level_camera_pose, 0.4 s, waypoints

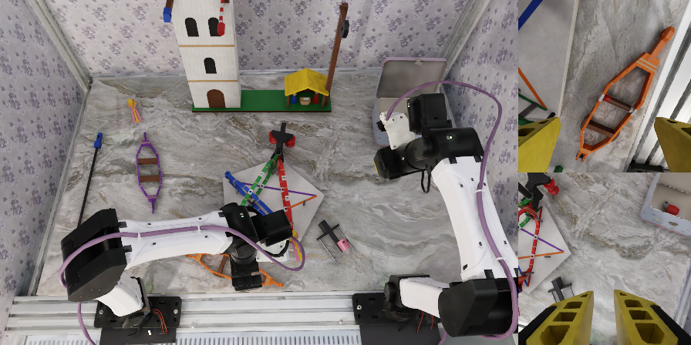R 274 737 430, -12 91 40, 95 -1 30, 18. L -49 891 255, 0 100 5, 14 5 -99, 90. Camera 953, -2 87 49, 100 2 0
R568684358488591540595499530018 L488723314500600505514505401090

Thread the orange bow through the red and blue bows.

R568684358488591540595500530018 L483724312500600501484501401091
